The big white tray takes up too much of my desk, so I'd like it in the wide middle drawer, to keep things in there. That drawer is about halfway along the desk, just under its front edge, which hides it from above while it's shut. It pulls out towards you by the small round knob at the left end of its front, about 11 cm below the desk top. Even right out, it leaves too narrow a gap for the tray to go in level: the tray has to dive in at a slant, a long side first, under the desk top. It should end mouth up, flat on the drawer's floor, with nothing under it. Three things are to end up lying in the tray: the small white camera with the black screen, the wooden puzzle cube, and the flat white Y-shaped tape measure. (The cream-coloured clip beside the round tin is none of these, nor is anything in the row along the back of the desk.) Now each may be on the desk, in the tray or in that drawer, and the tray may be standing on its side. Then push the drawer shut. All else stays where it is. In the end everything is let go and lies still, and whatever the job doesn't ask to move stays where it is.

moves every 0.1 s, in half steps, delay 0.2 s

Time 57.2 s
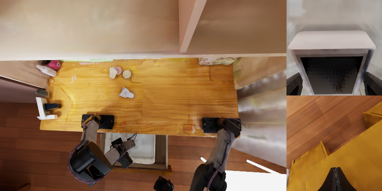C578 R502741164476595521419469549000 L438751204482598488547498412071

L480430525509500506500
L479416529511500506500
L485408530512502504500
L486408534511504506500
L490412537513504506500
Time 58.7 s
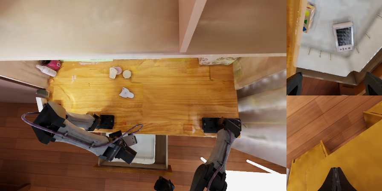C578 R503741164476595521419468549000 L447707220484598490532496405075

L511466587505538495500
L512466593505540495500
L509466595505540495500
L505468596505544495500
L503470596505544493500
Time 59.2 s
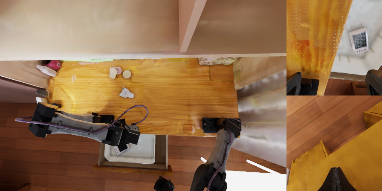C578 R503741164476595521419468549000 L452701236486599493518495402076

L499472595505544493505
L499472593505546495505
L497472593505546495500
L497472593505546495500
L495474592505544495500
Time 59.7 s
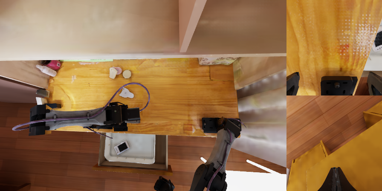C578 R503741164476595521419468549000 L454696254490599495501495400080

L494474590503544496500
L494474590503544496500
L494476588503544496500
L494478576503542496500
L497480570503540496505
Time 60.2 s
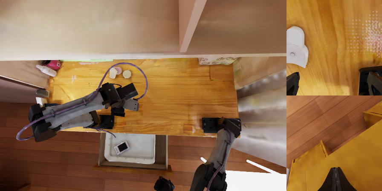C578 R503741164476595521419468549000 L454692273494600497484497401080

L498484564503538496505
L496488560503532496500
L498490550503528494500
L500492536503522494500
L504502523503518496500
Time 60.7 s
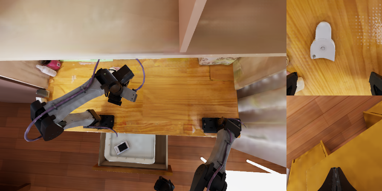C578 R503741164476595521419468549000 L453689287497600499467498406085

L506512513503512496500
L507518507503508496500
L503520505
L500526502
L498526500
